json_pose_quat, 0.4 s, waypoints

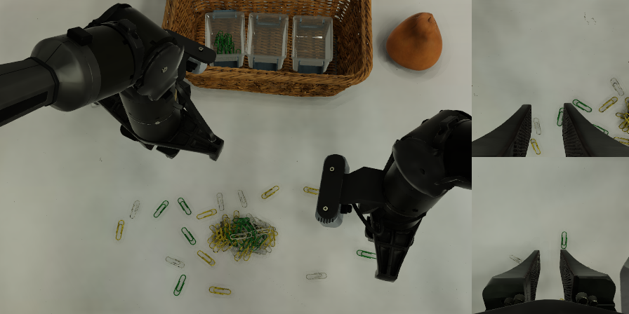R 204 -176 58, 0 0 -100, -97 25 0, 22. L 307 92 97, 7 3 -100, -47 -88 -6, 23. Camera -8 -1 724, 43 0 -91, -2 -100 -1
{"right": {"position": [0.204, -0.176, 0.058], "rotation": [0.002, -0.611, 0.791, -0.002], "gripper": 0.022}, "left": {"position": [0.307, 0.092, 0.097], "rotation": [0.023, -0.969, 0.246, -0.030], "gripper": 0.023}}

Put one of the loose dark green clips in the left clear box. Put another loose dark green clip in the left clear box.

{"right": {"position": [0.201, -0.178, 0.053], "rotation": [-0.006, -0.611, 0.792, -0.003], "gripper": 0.023}, "left": {"position": [0.267, 0.100, 0.077], "rotation": [0.006, -0.952, 0.306, -0.003]}}
